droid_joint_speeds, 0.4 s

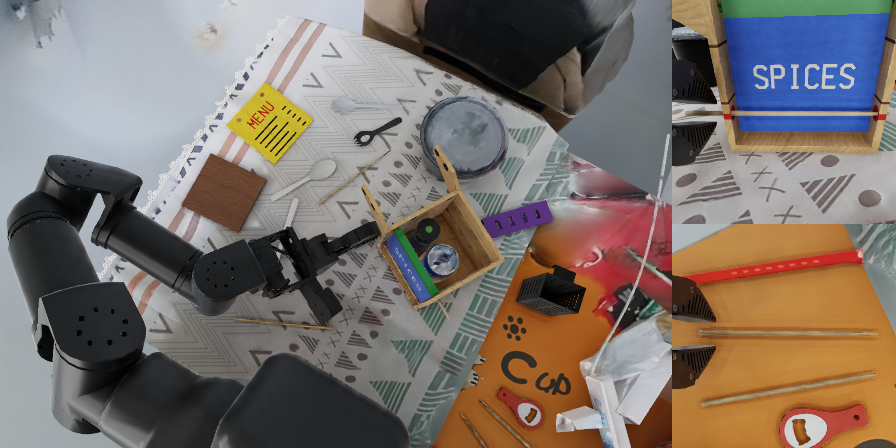R joints -60 -133 110 -158 -12 42 35, 84 -419 38, -1 0 -100, 91 -42 0, 23. L joints -49 60 -105 -141 -40 58 -10, 375 56 47, 75 -44 -49, -42 26 -87, 17. Camera 164 18 1035, 19 11 -98, 49 -87 0

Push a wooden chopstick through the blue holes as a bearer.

[0.00, 0.00, 0.00, 0.00, 0.00, 0.00, 0.00, 0.78, -0.01, 0.35, -0.02, -0.21, 0.00, -0.14, 0.06, 0.82]
